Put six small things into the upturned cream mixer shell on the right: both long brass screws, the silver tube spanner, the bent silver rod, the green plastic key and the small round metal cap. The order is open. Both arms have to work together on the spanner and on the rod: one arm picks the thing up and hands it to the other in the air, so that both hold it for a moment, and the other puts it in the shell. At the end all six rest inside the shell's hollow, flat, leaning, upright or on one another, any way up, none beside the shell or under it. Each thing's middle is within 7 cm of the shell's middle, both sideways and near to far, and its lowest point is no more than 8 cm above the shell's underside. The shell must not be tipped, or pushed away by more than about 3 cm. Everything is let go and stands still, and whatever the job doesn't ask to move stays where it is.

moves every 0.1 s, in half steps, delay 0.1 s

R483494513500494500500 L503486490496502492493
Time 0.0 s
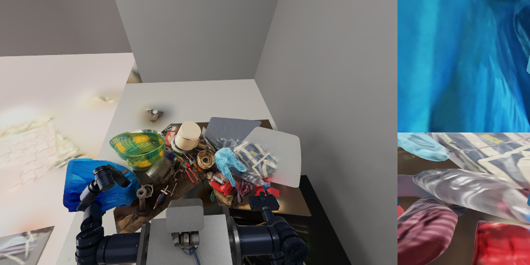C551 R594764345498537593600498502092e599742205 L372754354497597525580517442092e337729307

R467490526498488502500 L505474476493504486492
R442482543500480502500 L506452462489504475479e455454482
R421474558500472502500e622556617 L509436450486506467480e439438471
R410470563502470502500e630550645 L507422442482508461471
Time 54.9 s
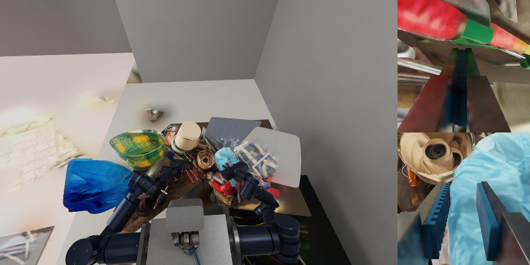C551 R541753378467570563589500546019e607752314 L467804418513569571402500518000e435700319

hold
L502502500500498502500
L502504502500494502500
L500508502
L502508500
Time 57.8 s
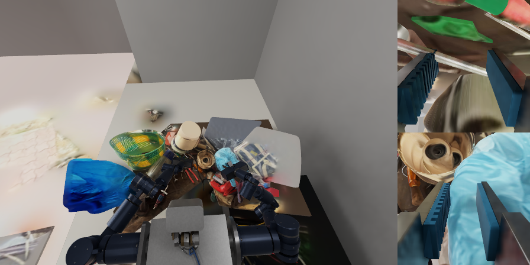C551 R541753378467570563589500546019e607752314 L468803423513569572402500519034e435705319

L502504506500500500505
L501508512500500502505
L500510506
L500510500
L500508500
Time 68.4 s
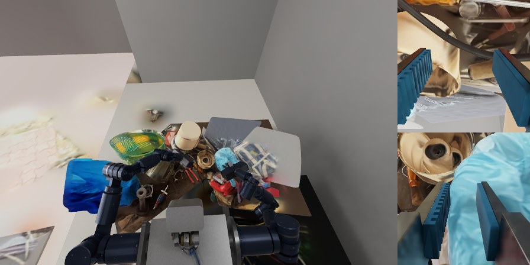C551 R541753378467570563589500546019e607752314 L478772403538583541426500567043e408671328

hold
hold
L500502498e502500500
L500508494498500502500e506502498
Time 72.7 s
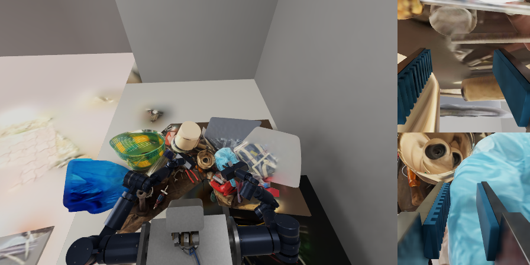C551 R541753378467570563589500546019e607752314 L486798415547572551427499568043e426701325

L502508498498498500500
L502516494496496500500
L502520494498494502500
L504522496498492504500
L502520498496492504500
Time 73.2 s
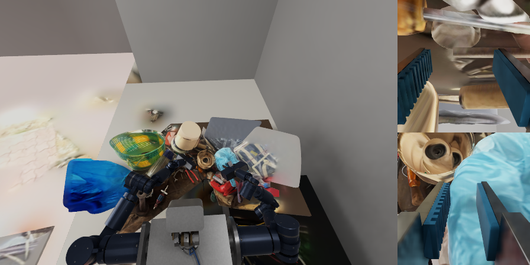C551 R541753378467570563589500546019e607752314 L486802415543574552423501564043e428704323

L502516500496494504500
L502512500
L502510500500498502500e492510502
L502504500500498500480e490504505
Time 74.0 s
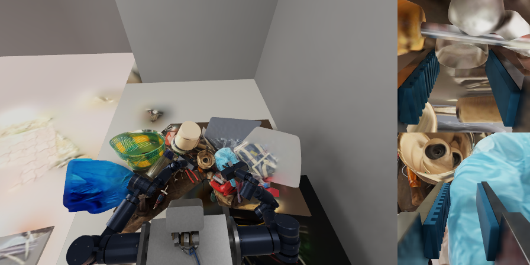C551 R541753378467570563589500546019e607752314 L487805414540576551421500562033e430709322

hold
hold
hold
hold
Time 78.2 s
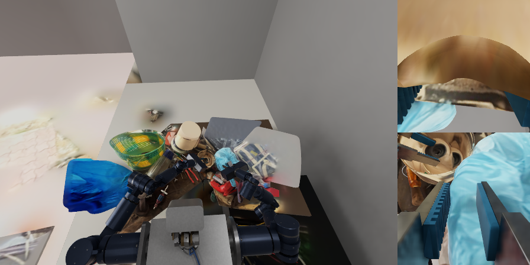C551 R541753378467570563589500546019e607752314 L511787404555570546436500577045e431694321

L486430491500502504500
L475416485499506510500
L441446473500516528500
L410480463500524546500e522420465
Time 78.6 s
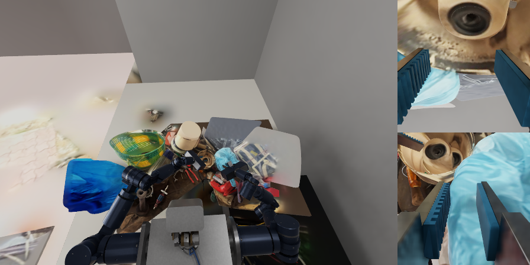C551 R541753378467570563589500546019e607752314 L505774401552574544439496579045e431680320

L408502459490514544500
L412514461484504537500
L424520466481482523492
L438524469477462513492e517498487
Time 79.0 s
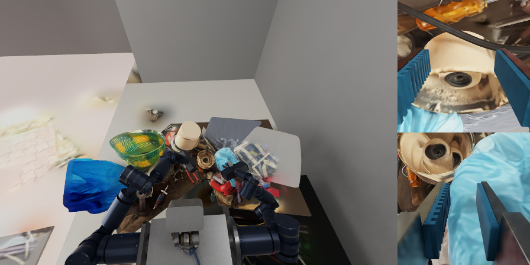C551 R541753378467570563589500546019e607752314 L484777392528590532443489581040e437670313

Re500500500 L467512484488476507491e496498502
L469516486488468503493
Re500500500 L478512491490472499500e502504500
L475516485486466501500
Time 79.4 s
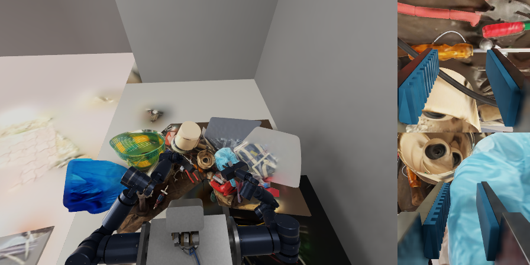C551 R541753378467570563589500546019e607752314 L477780388518594528426494567033e439670312

Re500500500 L478512491488470499492e498508506
Re500500500 L496504494498496500492e483496511
L482514491490466499500
Re500500500 L482514491490466499500e500512506
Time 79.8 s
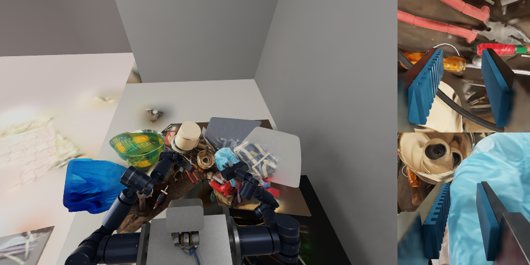C551 R541753378467570563589500546019e607752314 L472782387512596524412499547027e438671313

L477518489488460499500e496512508
Re500500500 L482514491490464497493e496510508
L477518489492456500493
Re500500500 L482514491494464500500e502508500
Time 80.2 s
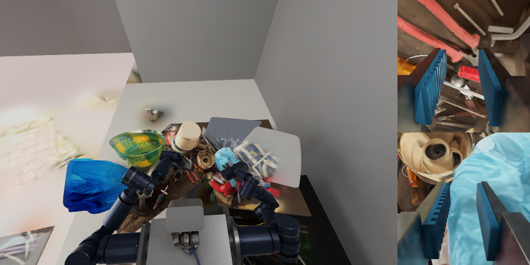C551 R541753378467570563589500546019e607752314 L468785385507598521403502524022e438674314

Re500500500 L494504498e490498507
L483514489494464502500
Re500500500 L482514491494464502493e500510504
L483522489496464502493e498516508
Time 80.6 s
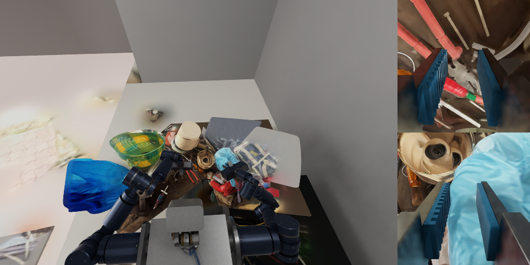C551 R541753378467570563589500546019e607752314 L465788383502598518400502501019e439676314

Re500500500 L486518491498468500500e498510506
L483524489496464502500
L479546489494456502500
L481562489494466502500
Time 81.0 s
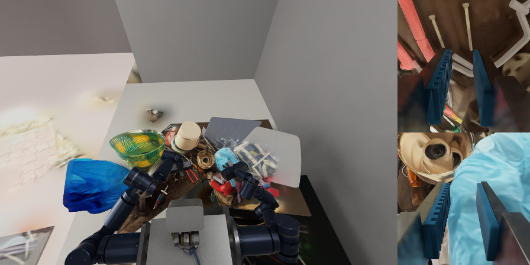C551 R541753378467570563589500546019e607752314 L461793381496599515404501472016e439680315

L492554492498482502500e483540519
L500544496e477530521
L496524502
L498506498
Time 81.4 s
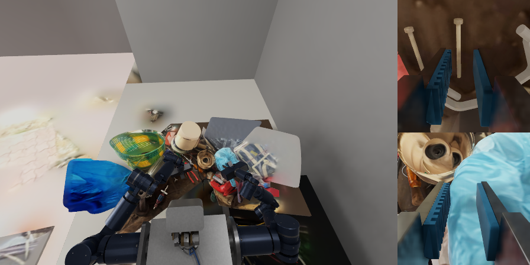C551 R541753378467570563589500546019e607752314 L460804380494599513408499461016e437688318

hold
hold
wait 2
L502502500
L502504502
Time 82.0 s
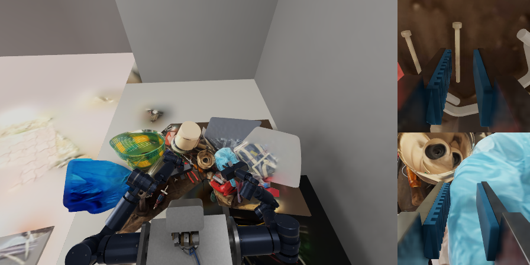C551 R541753378467570563589500546019e607752314 L460803380494599513408500461016e436689318

L502504502
L502506500498500498500e481506513
L502504502e477506515
L500504502
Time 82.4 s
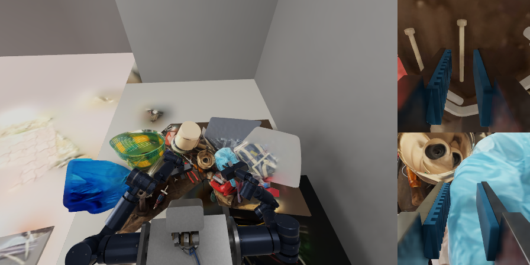C551 R541753378467570563589500546019e607752314 L460804381495599513408500461016e435690319

L502506500
L502504500
L500504500
L500504500e483504509
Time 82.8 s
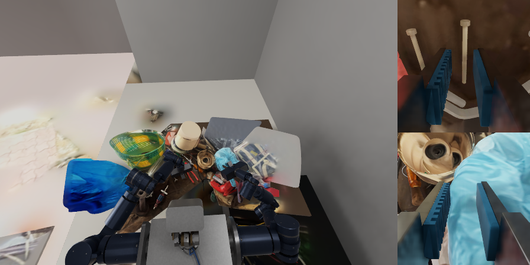C551 R541753378467570563589500546019e607752314 L461805381495599513408501461016e434691320

L500506498e481506511
L498506500
L500506500
L500506500
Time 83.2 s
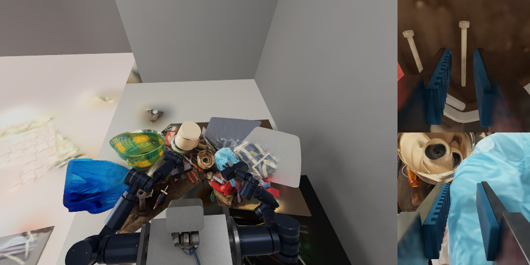C551 R541753378467570563589500546019e607752314 L461806381495599513408500461016e432692322

L500504500
L500504500
L500504498
L500504500e486504507
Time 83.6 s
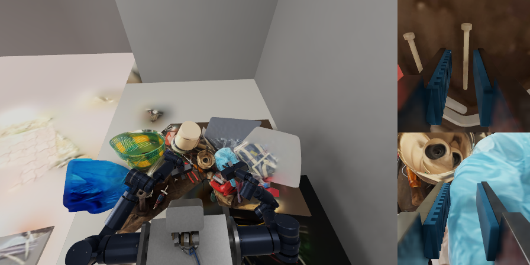C551 R541753378467570563589500546019e607752314 L461807380495599512408500461016e431693322

Le483508509
L502504498
L500504498
hold
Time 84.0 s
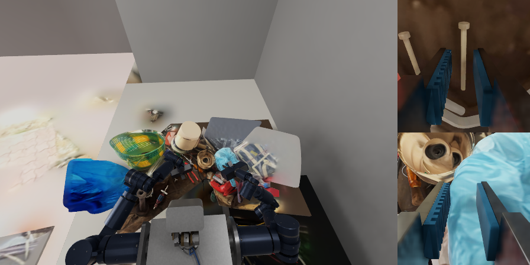C551 R541753378467570563589500546019e607752314 L461807381495599513408500461015e430694323

L500504500
L500504500
L500500500
hold
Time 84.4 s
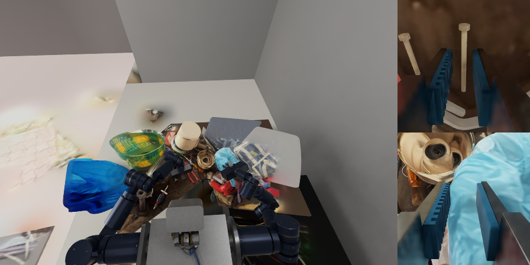C551 R541753378467570563589500546019e607752314 L461807381495599513408500461014e430694323

L500500500
L498498498
hold
L500498502500500500486
L500500500502500500486
hold
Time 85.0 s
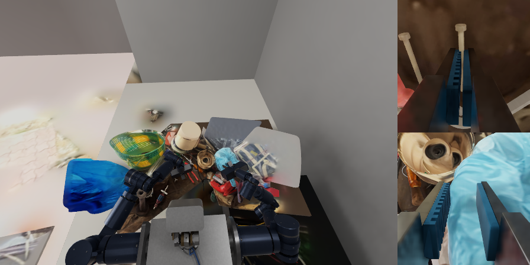C551 R541753378467570563589500546019e607752314 L461807381495599513408500461002e430693323

hold
L500484500
L500472500
L500482502e494490504
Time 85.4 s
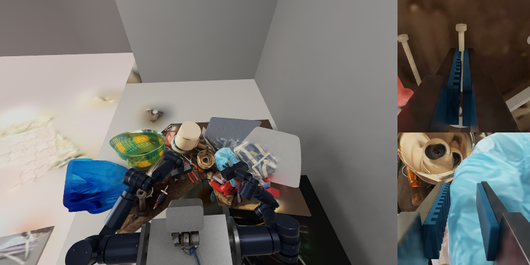C551 R541753378467570563589500546019e607752314 L461806380495599513408500461002e429691323

L500494502
hold
hold
hold
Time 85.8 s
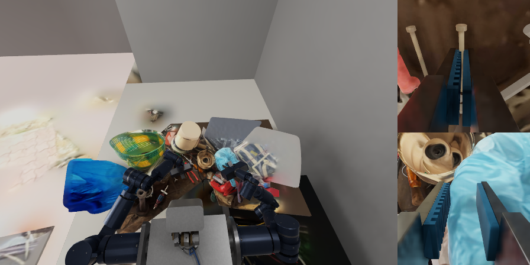C551 R541753378467570563589500546019e607752314 L461804381495599513408500461002e429688323

L502478500
L502458500
L529436516510516499499
L555420529518534497499
L570418536526544497499
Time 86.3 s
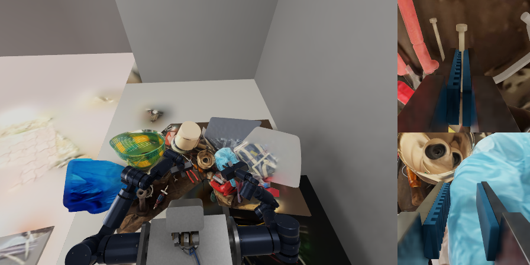C551 R541753378467570563589500546019e607752314 L464793382497598518405503469002e429682322

L582418542532546496499
L590428545534548496499
L592440545536550498499
L598454545538552496499
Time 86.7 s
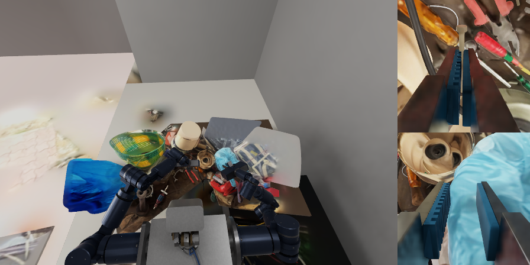C551 R541753378467570563589500546019e607752314 L483777392510591540401508507002e431673318

L600462545538552494499
L586482539534542498499
L572502534530532500499
L547532521518522499499e508560508
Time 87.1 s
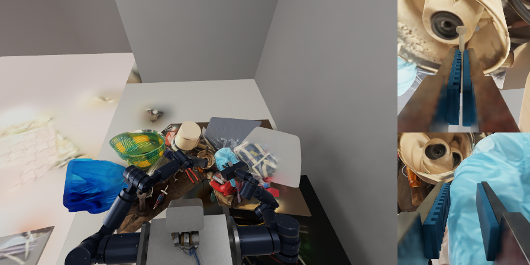C551 R541753378467570563589500546019e607752314 L502771401529577556410503542002e433677317

L527552511508510498499
L516566507
L508572506
L506560502
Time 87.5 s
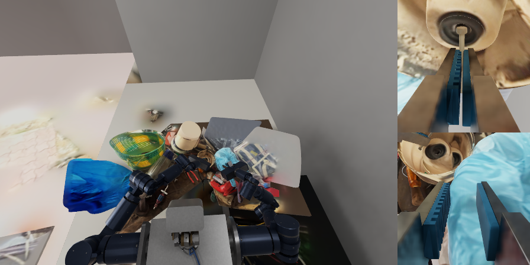C551 R541753378467570563589500546019e607752314 L508783405534573560413500550002e435692318

L506546500
L504524498
L500508496
hold
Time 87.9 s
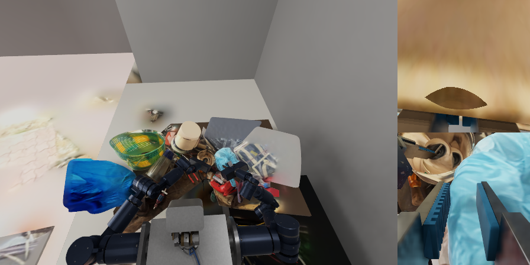C551 R541753378467570563589500546019e607752314 L509790405533574559413500550002e436701318

hold
hold
L502500500500500500514
L500500500500500500511
hold
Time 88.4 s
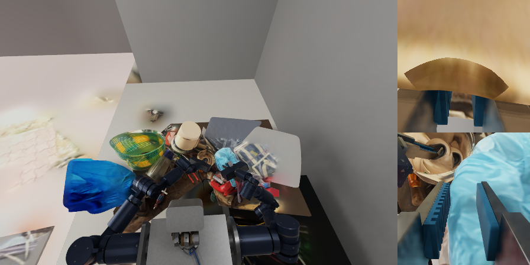C551 R541753378467570563589500546019e607752314 L509789405533573559413500550012e436701318

hold
hold
hold
L500478498
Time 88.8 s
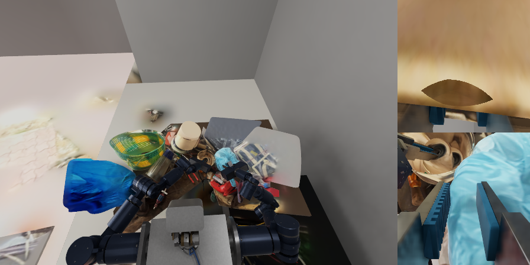C551 R541753378467570563589500546019e607752314 L509790405533574559413500550014e436699318

L498454496
L490430493498498500500
L486412493496496500500
L461434486484478499500
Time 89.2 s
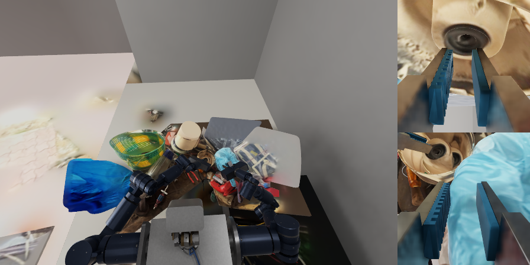C551 R541753378467570563589500546019e607752314 L508779403533575558413501549014e435688318

L436474469468462496500
L420500464464450498500
L412516459462442500500
L412534457462442500500
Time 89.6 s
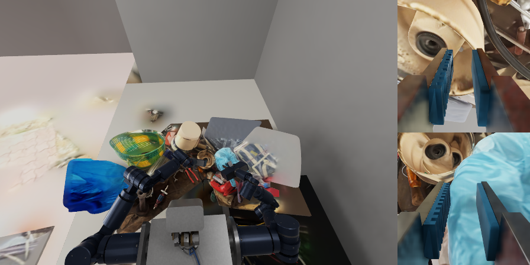C551 R541753378467570563589500546019e607752314 L493775396518587547402511517014e433677318

L414548457462440498500
L418564458464440498500
L420576456464442500500
L444582467474460501500
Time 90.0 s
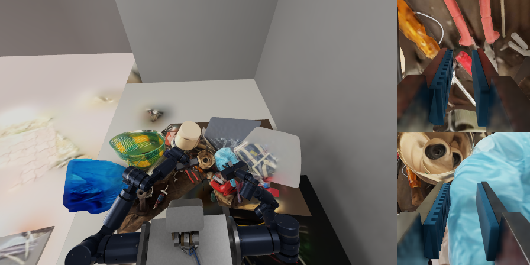C551 R541753378467570563589500546019e607752314 L473788386500598522408508463014e432683320

L467586480486476501500
L484568491494488502500
L496550494
L500526496
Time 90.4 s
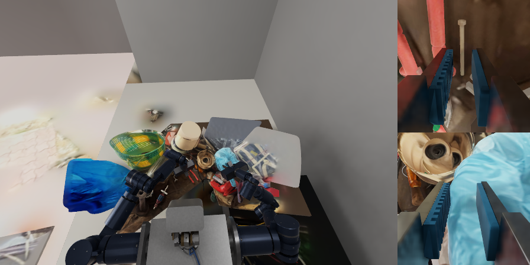C551 R541753378467570563589500546019e607752314 L468801384497599516412505452014e431695322

L500506498
hold
hold
hold
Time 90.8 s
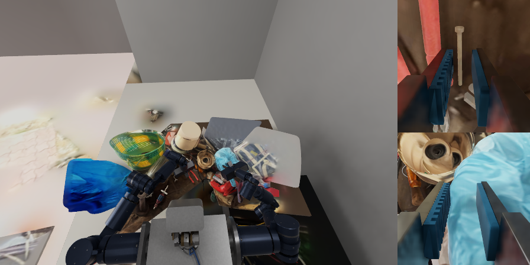C551 R541753378467570563589500546019e607752314 L468804384497599515412505452014e431698322

L500502500
L500504498
L500504498
L500506500
L500506500
L502506498
L502504498
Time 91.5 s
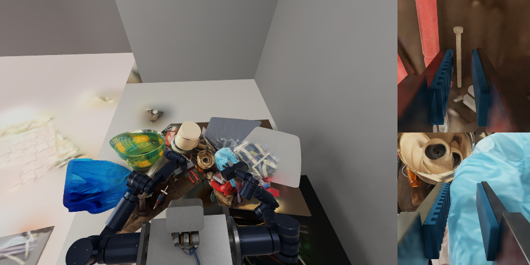C551 R541753378467570563589500546019e607752314 L468804384497599515412505452014e431698322

L500504500e490510505
L500504500e488514505
L500506498
L500500500
